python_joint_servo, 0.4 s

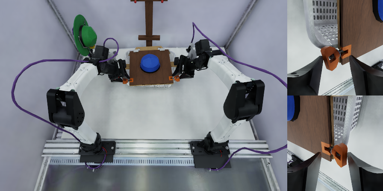R joints 8 102 84 -43 -29 20, 384 -153 150, 35 53 -77, 3 -83 -56, 50. L joints -10 97 78 -40 25 -23, 371 159 146, 39 -49 -78, 1 -84 54, 50. Camera -117 18 842, 47 4 -88, 0 -100 -4
right.servo_j([0.139, 1.773, 1.462, -0.754, -0.506, 0.358])
right.gripper.move(0.050)
left.servo_j([-0.172, 1.698, 1.353, -0.689, 0.441, -0.405])
left.gripper.move(0.050)

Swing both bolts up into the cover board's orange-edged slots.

right.servo_j([0.217, 1.782, 1.526, -0.826, -0.377, 0.411])
left.servo_j([-0.253, 1.722, 1.429, -0.772, 0.337, -0.477])
